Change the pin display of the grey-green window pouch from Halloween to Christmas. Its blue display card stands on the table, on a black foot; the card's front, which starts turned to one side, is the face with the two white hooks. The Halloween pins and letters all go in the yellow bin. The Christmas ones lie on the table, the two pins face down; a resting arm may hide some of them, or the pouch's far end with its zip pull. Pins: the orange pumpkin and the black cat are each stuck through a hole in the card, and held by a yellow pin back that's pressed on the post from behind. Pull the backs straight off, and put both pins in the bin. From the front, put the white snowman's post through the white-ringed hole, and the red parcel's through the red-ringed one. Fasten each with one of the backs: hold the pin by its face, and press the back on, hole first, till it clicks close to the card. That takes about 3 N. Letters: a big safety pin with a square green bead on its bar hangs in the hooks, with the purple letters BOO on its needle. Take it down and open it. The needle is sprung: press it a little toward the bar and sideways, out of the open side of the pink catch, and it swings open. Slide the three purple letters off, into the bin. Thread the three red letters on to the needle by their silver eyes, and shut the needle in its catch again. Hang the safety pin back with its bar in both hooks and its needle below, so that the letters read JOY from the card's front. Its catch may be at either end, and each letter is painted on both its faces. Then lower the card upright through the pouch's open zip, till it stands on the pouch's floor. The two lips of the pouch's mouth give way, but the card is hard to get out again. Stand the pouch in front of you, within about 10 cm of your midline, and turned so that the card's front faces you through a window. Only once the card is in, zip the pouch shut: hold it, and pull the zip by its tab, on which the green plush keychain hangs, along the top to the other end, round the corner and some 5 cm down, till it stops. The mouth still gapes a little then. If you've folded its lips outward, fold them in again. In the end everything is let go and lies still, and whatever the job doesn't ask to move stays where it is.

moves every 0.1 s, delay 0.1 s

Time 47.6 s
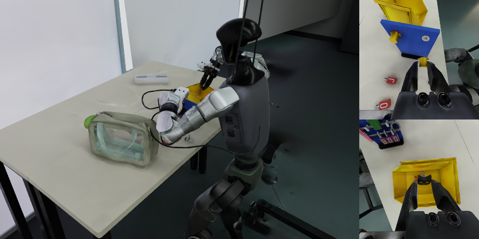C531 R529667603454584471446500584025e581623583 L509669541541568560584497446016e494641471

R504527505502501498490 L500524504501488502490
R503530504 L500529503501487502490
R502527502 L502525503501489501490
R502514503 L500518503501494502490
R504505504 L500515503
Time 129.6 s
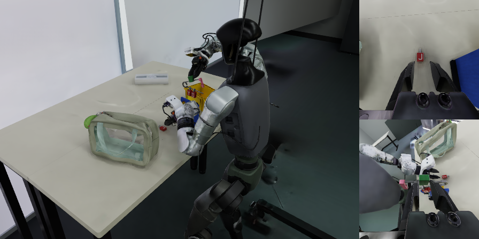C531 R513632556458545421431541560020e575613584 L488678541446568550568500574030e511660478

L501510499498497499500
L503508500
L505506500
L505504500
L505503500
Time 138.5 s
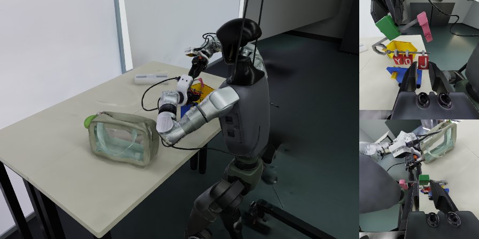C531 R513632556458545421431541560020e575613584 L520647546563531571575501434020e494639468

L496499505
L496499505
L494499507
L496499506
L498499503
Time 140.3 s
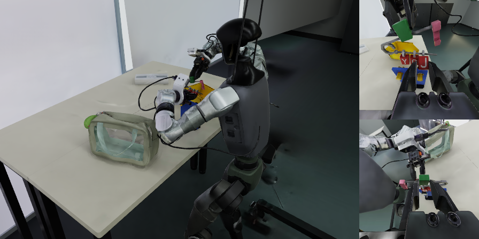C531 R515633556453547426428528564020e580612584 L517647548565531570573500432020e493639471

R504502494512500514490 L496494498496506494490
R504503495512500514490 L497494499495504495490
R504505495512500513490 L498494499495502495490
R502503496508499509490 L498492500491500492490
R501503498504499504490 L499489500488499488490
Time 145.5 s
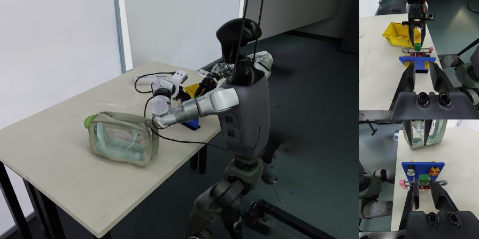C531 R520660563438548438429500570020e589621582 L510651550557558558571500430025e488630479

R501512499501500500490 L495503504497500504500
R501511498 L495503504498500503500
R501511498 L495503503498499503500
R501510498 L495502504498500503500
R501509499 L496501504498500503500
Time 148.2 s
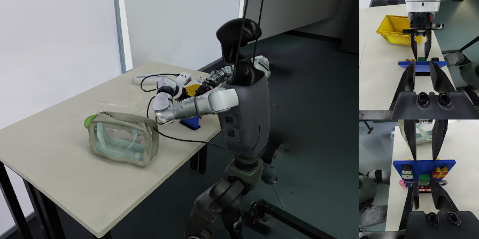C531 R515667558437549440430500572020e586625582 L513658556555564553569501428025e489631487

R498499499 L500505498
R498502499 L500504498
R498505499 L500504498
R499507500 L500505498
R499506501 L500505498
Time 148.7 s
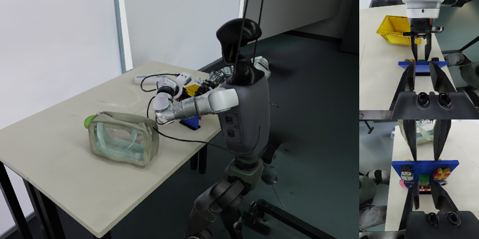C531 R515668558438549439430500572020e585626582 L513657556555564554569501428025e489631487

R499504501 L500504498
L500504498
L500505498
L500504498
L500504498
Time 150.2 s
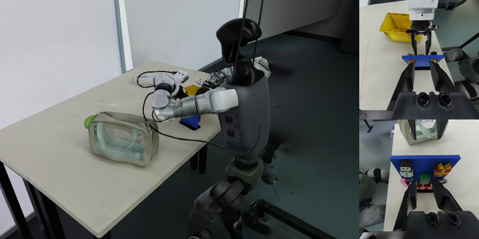C531 R516668559439551439429499571028e585626582 L508653552552569551567504426031e488626484

R507487509502493499500 L482489481499510512509
R504489505504487496500 L477488478498510514508
R502493506505489496500 L480489482499508512505
R504496506505488494500 L480490482498509512508
R504495506506486494500 L476489478498510514508
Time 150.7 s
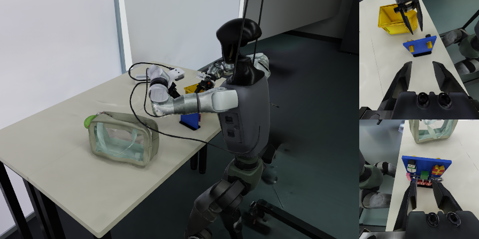C531 R520663562450555433420499560028e585623583 L499649543545579541554512417043e487619479

R502496506505489495500 L478490482499508512505
R504497506505488494500 L478490481499509513505
R504496506506486493500 L475489478498510515500e502482489
R502496506505489495500 L478490482499508512500e503482490
R504497506506489495500 L478493480498509512505
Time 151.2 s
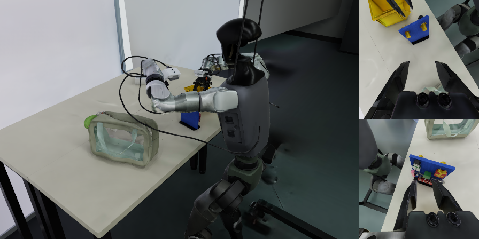C531 R521660563469563429408500540028e578622584 L489645534532589533539520410053e487614475

R504495506506486495500 L478494477498511513505
R502495505505488496500 L480493482499508511500
R501496505506488496500 L478493481499508513505
R502496505508486496500 L475492478498510515500e504486491
R500496503506489498500 L479494481498508512500e504485492
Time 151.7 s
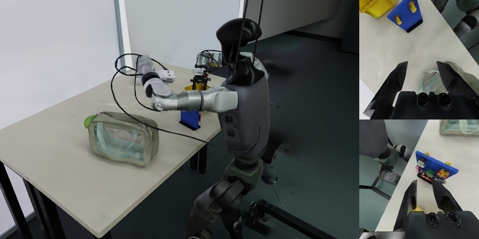C531 R522658565487570430402503521028e572621584 L480643526520594527523522405060e488610472

R502498502506488497500 L478498479497508511500
R501497501507486497500 L476499477498510512500
R500497500505489498500 L479497482499507511500
R502501500505489498500 L478497480498508512508
R500499499506486499500 L475498477498510514508
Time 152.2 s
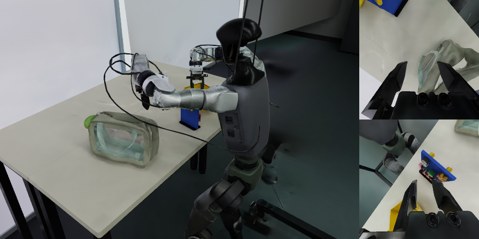C531 R522656565502578438400504501028e564613583 L471642517505598522507521402063e490606469

R498497499506489500500 L479497481499508512505
R499500500506490500500 L478498480499509513500
R497499499507488502500 L475499478499510514500e504492495
R495497499507490502500 L479499482499507511500e504491496
R495498500509489503500 L479502478497508511500
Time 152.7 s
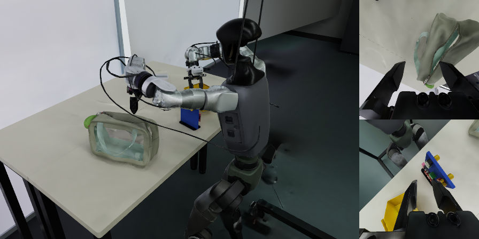C531 R521655563513584447402503480028e559608581 L460641508487597520489519402069e491605466

R494498498510487504500 L476505475496509513500
R494498498508489504500 L480501480498507511500
R493498497507490505500e492487493 L480500481498507511500
R492498497507491506500e492485492 L481499483499507510500
R494499496507490505500 L479499480498507511500
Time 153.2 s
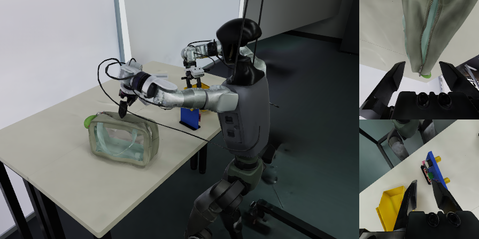C531 R519654562516590460407501464028e555605579 L452641501474595519474512404069e492604465

R497501497503494502500 L487499486499504507500
R494500497506491504500 L494499492499502503500
R491498495509488507500 L499499497
R492498497508490506500e494486492
R492498496508490506500e494486491
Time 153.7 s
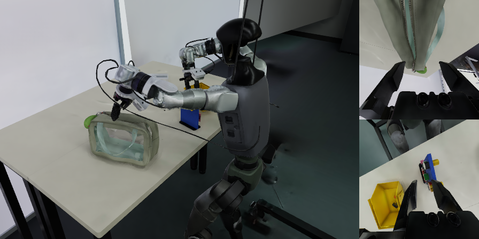C531 R517655560515594470414498449028e553601576 L448641496467593518469507405069e492604465

R494500497507491505500
R493500497507491505500
R493499498508491505500
R492498497508490506500
R492498497508490506500 Le502495498
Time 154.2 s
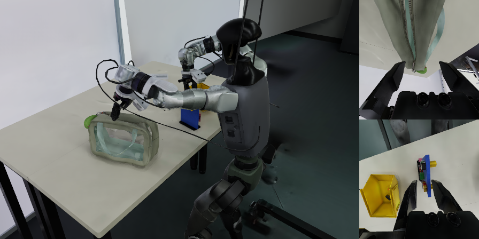C531 R515655558512597481423498436028e551598574 L448641496467593518469507405069e492604465

R492498497506492505500 Le502495498
R494498499504496504500 L500503498
R496497501502499502500e499494496 L500505496
R497497502e499494496
R497498503
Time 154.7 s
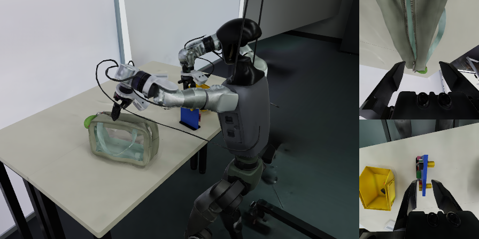C531 R513655556509599488430498428028e550596572 L448641496468593519469508405069e492603465

R497499502
R496498501
R497498501
R498498501
hold
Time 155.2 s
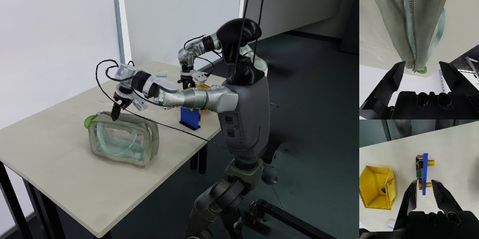C531 R513654557509599488429498429028e549595571 L448641496467593518469508405069e492603465

hold
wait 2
R499507500500500500495
R498514500500500500495
R497520501
R497521504
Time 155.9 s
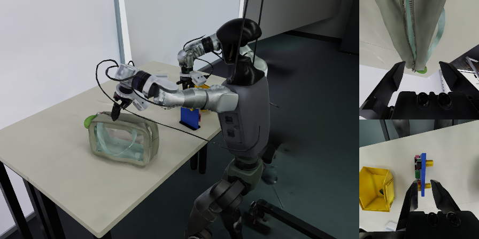C531 R512657556509599487429497430024e548596571 L448641496467593518469508405069e492603465

R498518503
R500515502
R501509502
R501505502
R501503501501500499477
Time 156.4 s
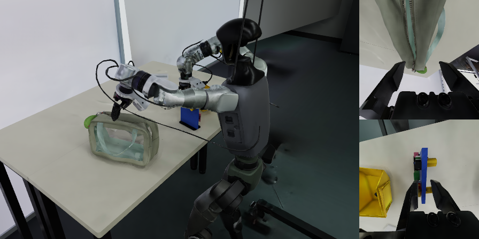C531 R511663557508599488429497430024e547599571 L448641496467593518469508405069e492603465

R502503501501500499477
R502502501500500499489
R501502500500500500493
R501502500500500500493
R501502501500500500493
R502487500499507500493 L495505499
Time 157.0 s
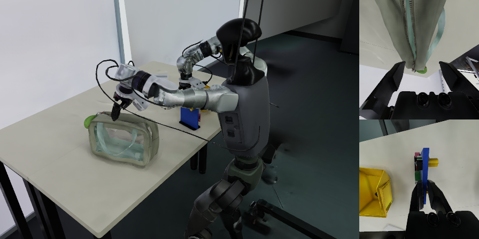C531 R511663557508599488429498430008e547599571 L448641496467593518469508405069e492603465

R502472500498514500493 L490511498
R501472499497514500493 L490511497
R502476498495515503493 L490514497
R504478500495517505493 L490517499500501500500
R505477503494520507493 L490523502
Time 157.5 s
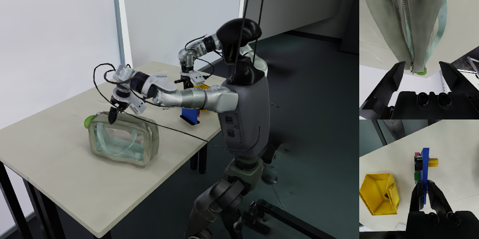C531 R512654558504599485417495445008e552594572 L445646496468593520468509406069e491605467

R505482501494520507493 L490523502
R506484502494520508493 L493517503
R506485503494520509493 L495511503
R506485503494520509493e530500507 L496508502
R505485503494520508493 L497508502
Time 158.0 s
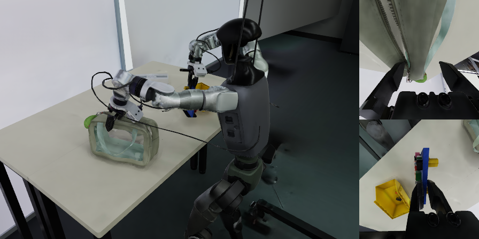C531 R515647560486597479405481474008e565590575 L441653497467593520467508406069e490608469

R504483502494520508493 L498506500500499500460e500497501
R503483501494520508493 L500505499499499500460e501496500
R504483502494520507493 L501496500500500500460
R505484503494520506493 L502490499499500499463
R506484504494521504493 L514490507500492499470
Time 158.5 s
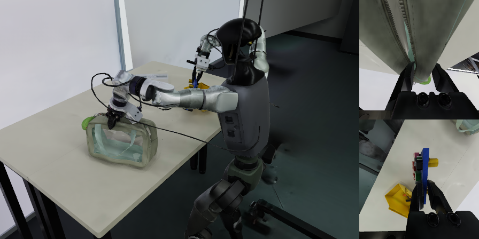C531 R517640563468592478405469507008e577590577 L441653497467592519467508406030e490607469

R506485504493521503493 L525496513500484499471
R506485505493522502493 L538499524503481498472
R506484505493522501493 L541498529503480498490
R506484505494522500493 L541500526502479498490
R506484505494521499493 L541501523502478498490
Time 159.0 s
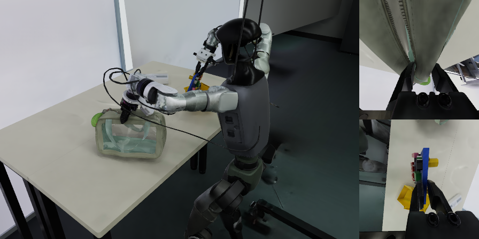C531 R520634565459589482414468541008e584590575 L452651503462592510489507401029e492607462

R506484505493521498493 L539501521502478499490
R506483506493521497493 L538500520501477499490
R505483507492522496493 L537499522502478500490
R505483506492521495493 L536497521502477501490
R505483506492521495493 L535497519502477501490
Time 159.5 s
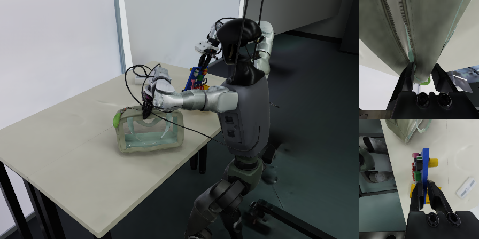C531 R523628568459590487431478569008e585588574 L469652512463593498521507402029e491606468

R506482506492521495493 L534497519502477501490e498480545
R506483506492521495493e492495498 L534500515500475500490
R506483506492521495493e491495498 L535505512499475499490
R505483506493521495493 L534505513499475499490
R504481507495520497493 L532502513500476500490
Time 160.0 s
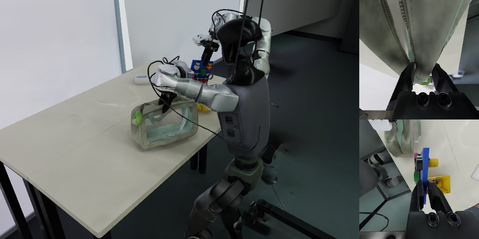C531 R526622571465593488455494589008e582585572 L485652522463592488549508413029e491600488

R502487506496514498493 L520500509501482500490
R501493504498507499493 L516500508502484500490
R499497503 L515499509502486500490
R499497502 L518499511501488500490
R498497501 L515498509502488500490e525479519
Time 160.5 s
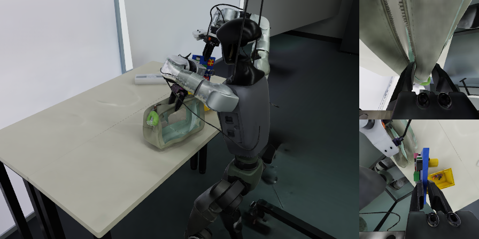C531 R527619572466593489469500595008e580582571 L495652527466592479567508426029e497598503

R498497501 L513501502500491498490
R498498501 L508507499499494498490
R499498500 L501508501
L500509501
L499506501
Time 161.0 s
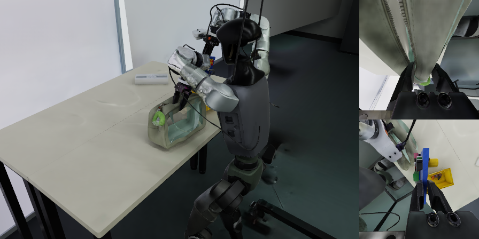C531 R527618573466593490469499595008e580582571 L498653528468592477573508432029e502593508

L499506501
L499507501
L499509501
L499507501
L500504501500500499475
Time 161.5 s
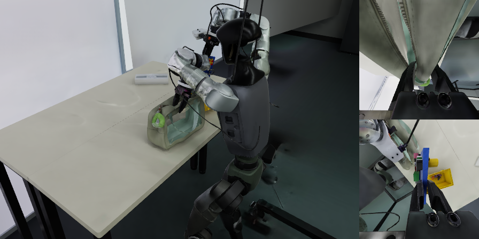C531 R527618572466593490469499595008e580582570 L498656528469592477573508433021e502595508

L499501502501500500486e503496500
L499501502501500500487
L499502502501500500488
L499501502501500500488
L499501502
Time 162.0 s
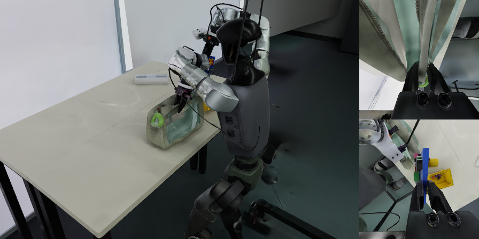C531 R527618572465593490469499595008e580582570 L498656527469592476574508433013e503594509

L499501502
L499501502
hold
hold
hold
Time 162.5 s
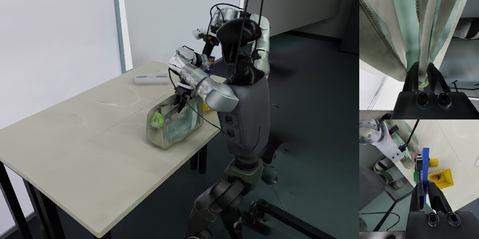C531 R527618572465593490469499595008e580582570 L498656528469592477574508433013e503594509

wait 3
L500500500
hold
L500500500500500500540
L500500500500500500540
L501500499499499500531
L501500498499499500511
L500499498
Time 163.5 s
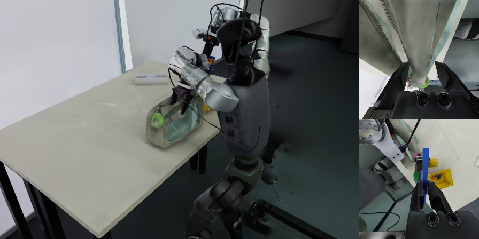C531 R527618572465593490469499595008e580582570 L498657528469592478574509433051e503594509

L500499498
hold
L500484499
L500469499
L499471500e519468489
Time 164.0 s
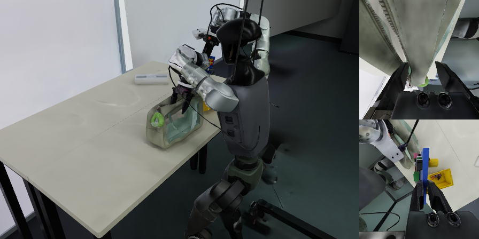C531 R527618572465593490469499595008e580582570 L499653528469592476574508434052e504592507

L496474498504500498500e511473480
L495474494507498493500
L492481492513498490500
L489490490516498490500
L488497490518497490500
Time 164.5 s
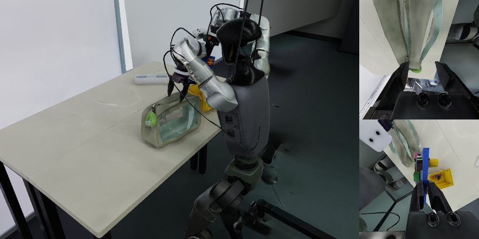C531 R527618572465593490469499595008e580582570 L496641526476596488578511438052e506581495

L490498491518498489500
L490498492518499489500
L489498493518499490500
L488498493518499490500
L489498493518499490500
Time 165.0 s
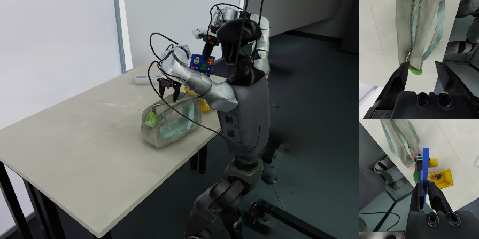C531 R527618572465593490469499595008e580582570 L490639521493598516584514448052e499586473

L488498492519499490506
L489498492518499491506
L489498492518499491507
L488498493519498490500
L486498492519498490505
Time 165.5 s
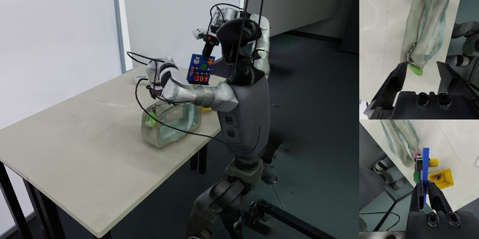C531 R527618572465593490469499595008e580582570 L485639516507589544590513458059e500596456

L487498492519498490500
L487498492520498491505
L487498492520498490500
L488498492521498490507
L488498492521498490506
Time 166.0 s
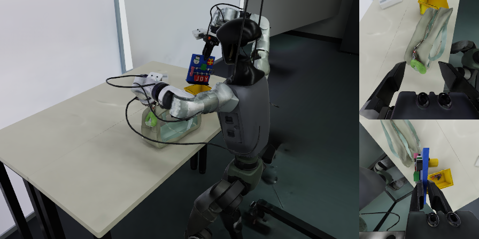C531 R527618572465593490469499595008e580582570 L479640511516571568594509468067e504604448

L488497491522497489509
L487497492522497489507
L486496491522497490510
L485496492522497490507
L489494495516497495500
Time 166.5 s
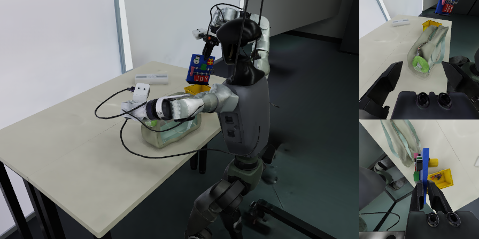C531 R527618572465593490469499595008e580582570 L474641506523545586597500474081e503605448

L492493498509498499500
L497493501504500501500
L498497501
L500498502
L500498502
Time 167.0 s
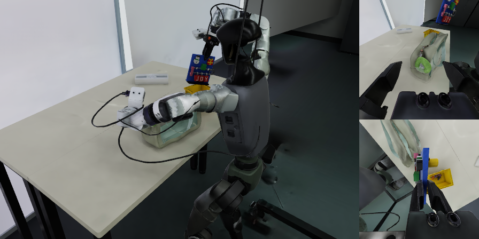C531 R527618572465593490469499595008e579582570 L471640505522535591597500476083e501606450

L500499502
hold
R490500489500494500493
R480500478500487500493
R480500476499486500493
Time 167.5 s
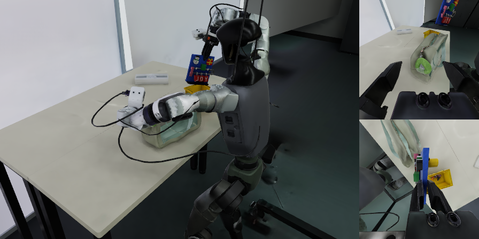C531 R525618571466594490466498594008e578582570 L471640505522535591597500476083e501606450

R478498474498486501493
R476498473499485501493
R479499476499486501493
R480498477498487502493
R480498478498488501493
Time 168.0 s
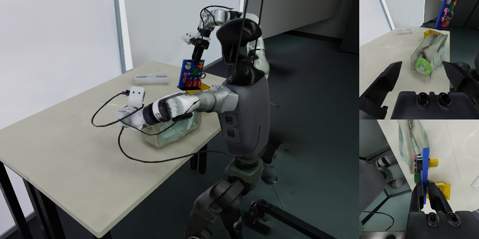C531 R516618560470594484445497584008e568579567 L471640506522535591597500476083e501606450

R480498477498488501493
R487497486498492501493
R490497490498494501493
R490498490499494501493
R490499491499494501493
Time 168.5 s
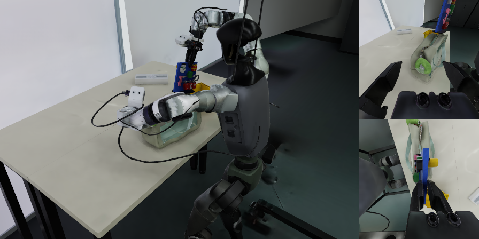C531 R509618551473594478433498574008e562579564 L471640506522535591597500476083e501606450

R491498493499496501493
R493498495499497501493
R493498495500497501493
R494498496499497501493
R494499496499497501493
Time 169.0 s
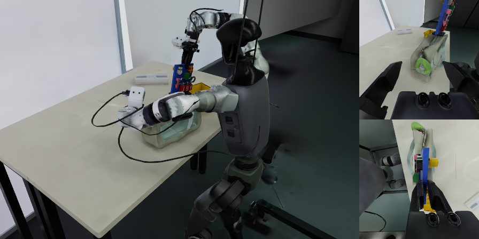C531 R506618547475594476427498569008e558578562 L471640506522535591597500476083e501606450

R495499497
R497498499
R498498501
R499498502
R499499502
